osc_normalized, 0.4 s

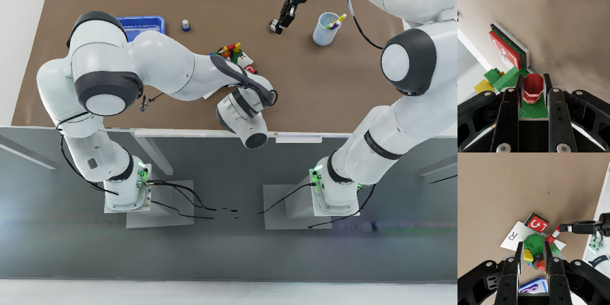R 447 -166 194, -27 33 -91, -94 14 33, 29. L 303 -33 35, 85 13 -51, -50 51 -70, 25. Camera -281 14 1001, 31 -1 -95, 1 -100 1

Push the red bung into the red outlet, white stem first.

[0.000, 0.000, 0.000, 0.000, 0.000, 0.000, 0.35, -0.001, -0.001, 0.001, 0.000, 0.000, 0.000, 1.00]
